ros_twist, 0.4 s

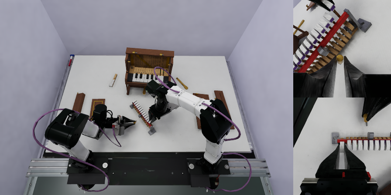R 218 -20 102, -9 11 -99, 82 57 -2, 9. L 218 82 66, 2 -99 -16, -81 7 -59, 11. Camera -159 19 971, 51 -1 -86, 1 -100 1

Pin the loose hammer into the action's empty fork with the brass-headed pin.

right_twist: {linear: {x: -0.003, y: 0.000, z: -0.007}, angular: {x: 0.01, y: 0.00, z: 0.00}}
right_gripper: {position: 0.000}
left_twist: {linear: {x: 0.000, y: 0.000, z: 0.000}, angular: {x: 0.00, y: 0.00, z: 0.00}}
left_gripper: {position: 0.000}
